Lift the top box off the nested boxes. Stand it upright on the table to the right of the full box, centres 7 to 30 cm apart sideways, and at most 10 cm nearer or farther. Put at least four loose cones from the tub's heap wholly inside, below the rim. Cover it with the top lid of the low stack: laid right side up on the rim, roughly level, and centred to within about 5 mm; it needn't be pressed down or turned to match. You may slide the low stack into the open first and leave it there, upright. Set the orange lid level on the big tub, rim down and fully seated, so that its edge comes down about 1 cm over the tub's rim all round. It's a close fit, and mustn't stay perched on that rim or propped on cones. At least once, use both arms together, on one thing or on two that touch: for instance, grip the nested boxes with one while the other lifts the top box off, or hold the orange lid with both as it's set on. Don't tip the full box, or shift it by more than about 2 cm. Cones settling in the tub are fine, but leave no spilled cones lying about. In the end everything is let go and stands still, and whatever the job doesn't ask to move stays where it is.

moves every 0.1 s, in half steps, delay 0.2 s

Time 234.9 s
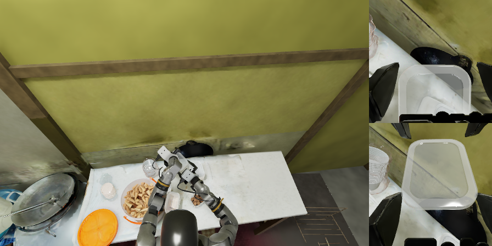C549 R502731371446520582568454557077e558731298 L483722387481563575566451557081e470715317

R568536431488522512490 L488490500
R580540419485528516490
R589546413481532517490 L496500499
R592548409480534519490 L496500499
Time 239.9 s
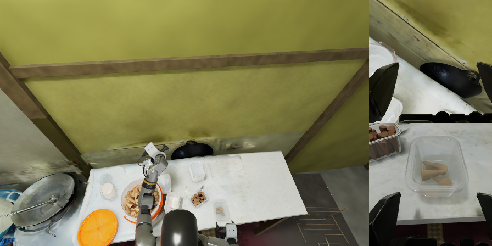C549 R559769308492550586600500509081e559717232 L464717387480559578574457551081e456714316

R501466494 L381500441503528539495e412510437
R500482500 L381502429501524539500e422510429
R502494502 L387504416499518540500
L383504407498512544500
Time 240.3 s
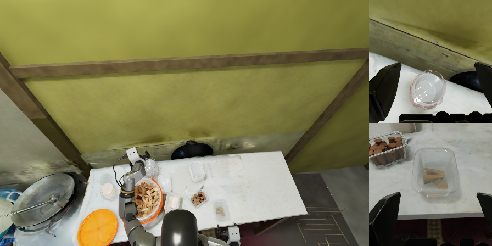C549 R559761304491549587599500510081e559709228 L440717378480552583590476537076e437715305

L395506395496506544494
L403506389494504544494
L412504382496500544494
L415496379498496546500
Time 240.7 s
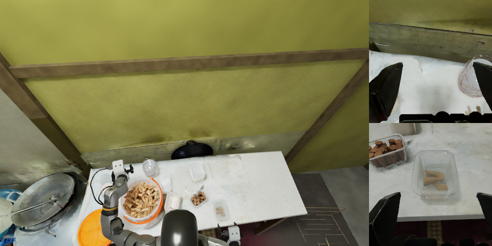C549 R559761305491548587600500510081e559709228 L419722361473551581595503530072e426716287

L424498372497494548500
L425498368497490550500
L432506363495488552495
L437508364492490555495
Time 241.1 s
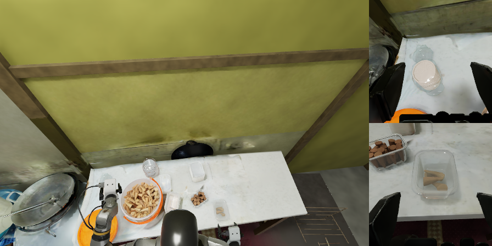C549 R559761305491548587600501510081e559709228 L407729338461551577592528528068e423718265

L449514367490492557494
L459522370487496559500
L470536375481500558495
L482552377475502556500
